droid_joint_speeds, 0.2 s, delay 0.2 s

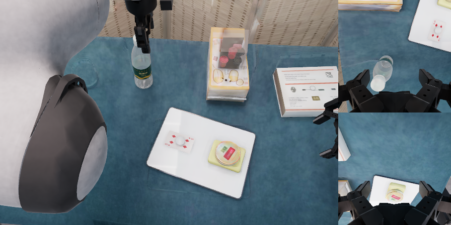R joints -69 -3 52 -140 27 127 7, 441 -327 173, -1 34 -94, -100 -3 0, 85. L joints -24 22 18 -94 -13 116 41, 655 134 254, 0 -8 -100, -100 -3 0, 85. Camera 90 18 832, 50 5 -86, 10 -99 0

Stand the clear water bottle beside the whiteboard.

[0.00, 0.00, 0.00, 0.00, 0.00, 0.00, 0.00, 0.00, 0.02, 0.06, 0.01, 0.09, 0.03, -0.02, 0.01, 0.00]
